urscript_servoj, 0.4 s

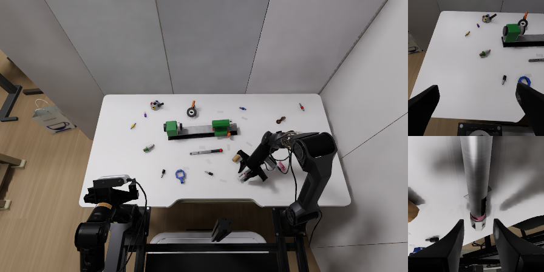R joints 16 111 -43 37 47 39, 186 -147 28, -35 38 -86, -79 -61 5, 38. L joints -2 0 -28 4 71 -6, 89 320 245, 77 4 -64, 7 -100 2, 100. Camera -126 32 1012, 46 0 -89, 0 -100 0
servoj([0.2822, 1.9334, -0.7589, 0.6409, 0.8211, 0.6848]) # right
rq_move(158) # right
servoj([-0.0367, 0.0002, -0.4900, 0.0718, 1.2464, -0.1082]) # left
rq_move(0) # left

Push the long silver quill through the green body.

servoj([0.2972, 1.9573, -0.7543, 0.6514, 0.7925, 0.6570]) # right
rq_move(160) # right
